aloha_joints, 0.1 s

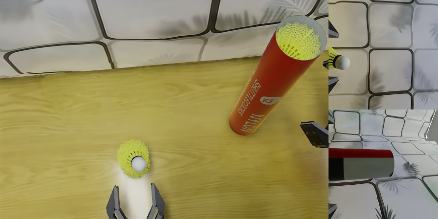R joints 20 -26 -3 -100 -50 -26 65, 345 -225 277, 47 77 43, 85 -52 0, 106. L joints 17 26 -54 -87 -21 -41 69, 238 71 127, 97 -3 24, -3 -100 -1, 60. Camera 152 27 844, 31 -4 -95, -11 -99 0
[0.298, 0.450, -0.934, -1.514, -0.375, -0.714, 1.205, 0.56, 0.353, -0.457, -0.058, -1.749, -0.877, -0.460, 1.142, 1.00]

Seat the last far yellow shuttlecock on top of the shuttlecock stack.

[0.308, 0.450, -0.935, -1.521, -0.388, -0.716, 1.214, 0.57, 0.353, -0.457, -0.058, -1.749, -0.877, -0.460, 1.142, 0.99]
